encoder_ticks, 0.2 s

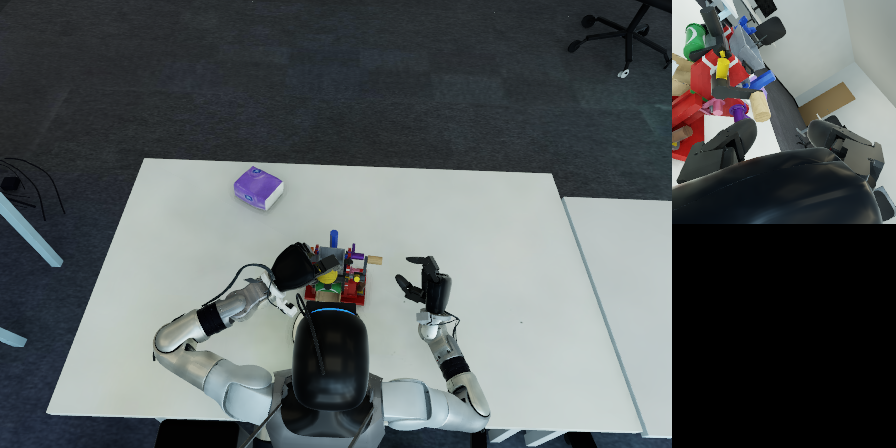R joints -7 -56 15 -7 9 -24 -47, 311 -174 196, 60 80 -1, 44 -32 84, 44, tips -16 57 131, -17 111 128, -50 43 60. L joints -54 73 -41 -37 12 5 16, 264 11 248, 35 -61 -71, 14 -72 68, 52, tips 11 52 126, 12 114 133, 45 40 55. Camera -152 3 1053, 56 -1 -83, 2 -100 3
1966,1409,2223,1966,2151,1773,1516,44,-16,57,131,-17,111,128,-50,43,60,1432,2875,1585,1631,2188,2106,2226,52,11,52,126,12,114,133,45,40,55

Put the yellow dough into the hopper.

1966,1409,2223,1966,2151,1773,1516,42,-16,57,131,-17,111,128,-50,43,60,1312,2814,1568,1783,2271,2040,2197,46,11,51,126,12,115,133,45,40,55
